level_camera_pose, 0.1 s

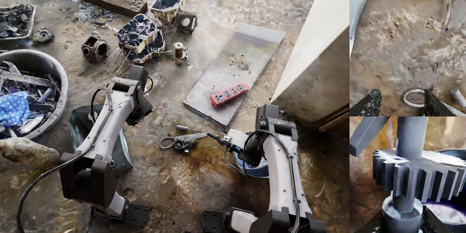R 262 737 161, -1 100 -4, 48 4 88, 31. L -127 722 303, -2 99 10, 75 -5 66, 40. Camera 865, 1 92 39, 100 -1 0
R566684290499600496548504588031 L468680326498599510575495566040

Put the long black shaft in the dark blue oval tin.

R585682294500600499535501594000 L486680323498600503550498586040
